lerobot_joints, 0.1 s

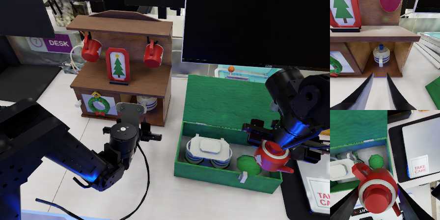R joints 19 89 78 -66 9 32, 312 -224 152, 25 -8 -97, -25 -97 1, 72. L joints -31 115 40 59 -26 -7, 440 132 69, 97 -5 -24, -5 -100 0, 31. Camera -17 -6 607, 68 8 -72, 12 -99 0
{"right_j1.pos": 19.0, "right_j2.pos": 88.8, "right_j3.pos": 77.8, "right_j4.pos": -65.9, "right_j5.pos": 9.2, "right_j6.pos": 32.5, "right_grip.pos": 82, "left_j1.pos": -30.9, "left_j2.pos": 114.7, "left_j3.pos": 39.9, "left_j4.pos": 59.3, "left_j5.pos": -26.5, "left_j6.pos": -7.1, "left_grip.pos": 35}

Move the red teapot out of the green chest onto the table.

{"right_j1.pos": 17.2, "right_j2.pos": 84.1, "right_j3.pos": 74.8, "right_j4.pos": -65.4, "right_j5.pos": 5.8, "right_j6.pos": 20.1, "right_grip.pos": 70, "left_j1.pos": -30.9, "left_j2.pos": 114.8, "left_j3.pos": 40.2, "left_j4.pos": 58.6, "left_j5.pos": -27.5, "left_j6.pos": -8.0, "left_grip.pos": 37}
